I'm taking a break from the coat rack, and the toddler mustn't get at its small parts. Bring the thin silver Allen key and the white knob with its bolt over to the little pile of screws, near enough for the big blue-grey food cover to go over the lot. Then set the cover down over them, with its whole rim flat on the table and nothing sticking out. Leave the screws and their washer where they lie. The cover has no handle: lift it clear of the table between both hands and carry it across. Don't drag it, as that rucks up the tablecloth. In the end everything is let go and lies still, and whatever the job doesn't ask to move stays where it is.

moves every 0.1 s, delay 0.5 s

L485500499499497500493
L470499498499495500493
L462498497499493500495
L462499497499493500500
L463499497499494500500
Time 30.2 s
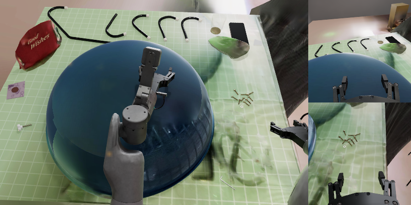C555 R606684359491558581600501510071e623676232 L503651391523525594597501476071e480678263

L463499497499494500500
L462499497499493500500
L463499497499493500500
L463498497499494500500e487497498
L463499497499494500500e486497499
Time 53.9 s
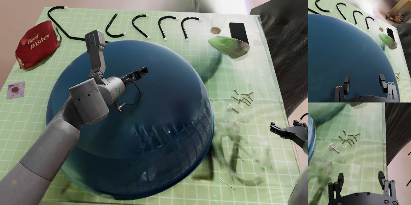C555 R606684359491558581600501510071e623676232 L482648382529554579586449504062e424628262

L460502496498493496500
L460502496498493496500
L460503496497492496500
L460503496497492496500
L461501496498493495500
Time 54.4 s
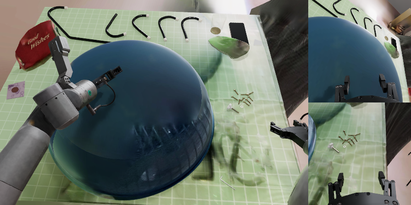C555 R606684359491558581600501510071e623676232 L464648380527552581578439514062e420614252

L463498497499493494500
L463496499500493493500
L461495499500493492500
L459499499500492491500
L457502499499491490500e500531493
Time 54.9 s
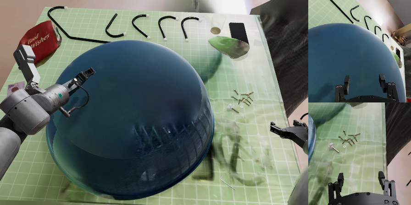C555 R606684359491558581600501510071e623676232 L444649377521554582570433527062e420600246

L454505498499490490500e502538496
L452510499499489489500e503540498
L453516499499489487500e504540501
L455520500499489487500e504538504
L461525501499489488500e505533506
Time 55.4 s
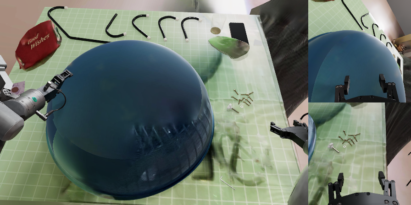C555 R606684359491558581600501510071e623676232 L429651375517554583561428534062e419609242

L468526501499491490500e504521504
L475524497501492494500
L486514496501495498500
L496508497
hold
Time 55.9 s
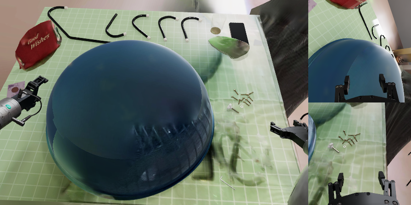C555 R606684359491558581600501510071e623676232 L410658373512554584543421544062e420620240

hold
hold
L496511500500504505461
L492522499500507511461
L487533496498507515472
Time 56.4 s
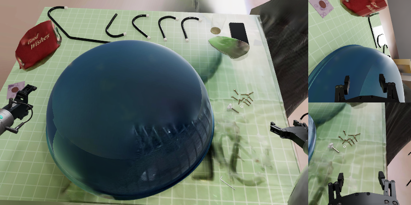C555 R606684359491558581600501510071e623676232 L403664372508552585536419546062e421623241

L488534496499507514490
L488534496499508514500
L488534495498508514500
L488531496498507513500
L490526497498505511500
L492522497499504509500
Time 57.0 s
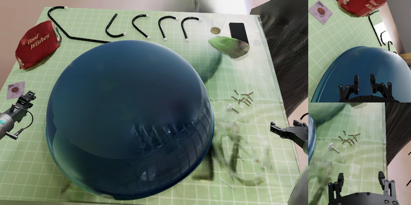C555 R606684359491558581600501510071e623676232 L400672373508551585554426539023e419615245

L496513497499503505500
L496511497499502504500
L496509499500502505500
L496511499499502505500
L496509499499502504500e501507503
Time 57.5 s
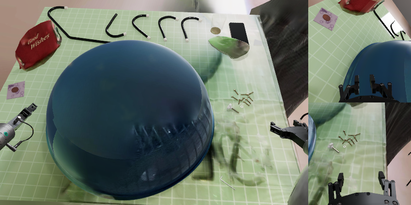C555 R606684359491558581600501510071e623676232 L395685372507553584572439533023e420608255

L496508499500502504500e500508501
L495509497500501503500
L495509497500502503500
L498505500
L498504499
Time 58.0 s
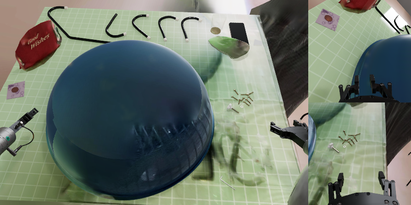C555 R606684359491558581600501510071e623676232 L394689372506555584578445530023e420608259

hold
hold
hold
Le499506495
Le498512490
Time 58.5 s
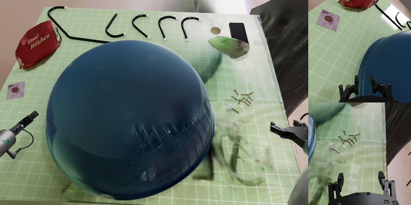C555 R606684359491558581600501510071e623676232 L393692371506554584581448528023e420610260

L497501498e498514489
L497503496e499514489
L496506493497500502500e499515488
L494507491497500502500e499517486
L495507491497500502500e500523484
L495504494e501531480
L495504494e503542474
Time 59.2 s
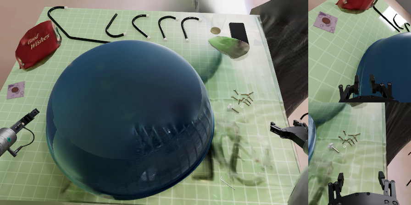C555 R606684359491558581600501510071e623676232 L394690373507552585580446526023e420613258

L495504493e507555470
L494504493e511568468
L493504493498499502500e516581467
L492504492498499502500e522593466
L491503491498499502500e528605468
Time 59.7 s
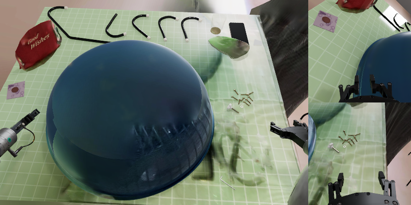C555 R606684359491558581600501510071e623676232 L394691373507553585580447527023e420615257

L490503490498498502500e535616470
L488503490498498502500e543627474
L487503489498498502500e551636479
L486503488498498502500e560645485
L484503487498497502500e569652493
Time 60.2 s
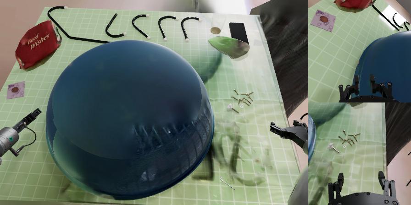C555 R606684359491558581600501510071e623676232 L395691374508553584581447526023e420617256

L481503486498497502500e578658501
L479502484498496503500e583660506
L476502482498496503500e582657506
L473502481498495503500e582654506
L471503479497495503500e582652507
